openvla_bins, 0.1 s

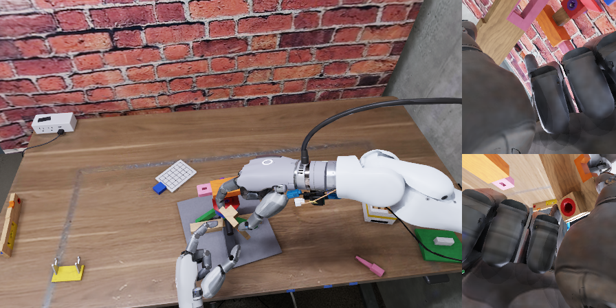R 8 126 653, -39 74 55, 65 64 -40, 45, tips -62 -138 232, -59 -195 233, -26 -147 133, -5 -150 127, 11 -158 120. L -11 187 709, 74 -55 38, -67 -62 40, 60, tips -81 134 218, -80 206 218, -34 149 119, -14 153 120, 4 157 115. Camera 873, 0 -65 -76

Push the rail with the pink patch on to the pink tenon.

128 128 128 128 128 128 0 128 128 128 128 128 128 128 128 128 128 128 128 128 128 128 130 124 131 129 128 128 165 128 128 128 128 128 128 128 128 128 128 128 128 128 128 128
